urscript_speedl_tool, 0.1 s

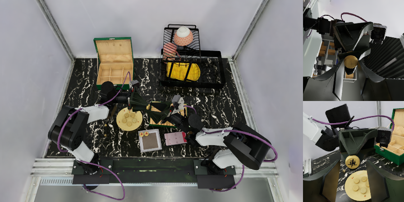R -15 713 383, -82 -31 47, 43 21 88, 48. L -35 716 396, 99 -1 -10, 1 -97 23, 25. Camera 950, -1 86 51, 100 1 0

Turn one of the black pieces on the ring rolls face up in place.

speedl(in_tool([0.002, 0.001, -0.004, 0.00, 0.00, 0.00]), a=5) # right
rq_move(108) # right
speedl(in_tool([0.012, 0.000, -0.002, 0.00, 0.06, -0.05]), a=5) # left
rq_move(213) # left
